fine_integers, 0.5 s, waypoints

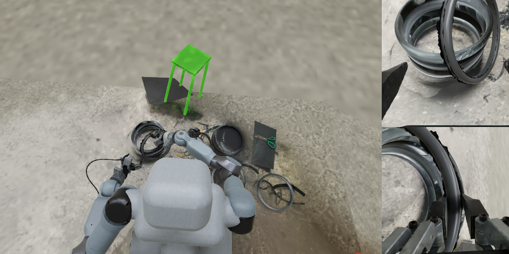R 473 287 214, 24 82 -53, 41 41 81, 19. L 303 348 238, 79 -18 -59, -25 -97 -4, 101. Camera -12 -21 1483, 41 2 -91, 8 -100 2
47336,28750,21444,-7736,-26324,-15265,1926,30275,34794,23792,27018,-3657,13875,10140

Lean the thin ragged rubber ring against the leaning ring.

47319,28819,21356,-7718,-26328,-15257,4808,30274,34794,23791,27018,-3657,13875,10140
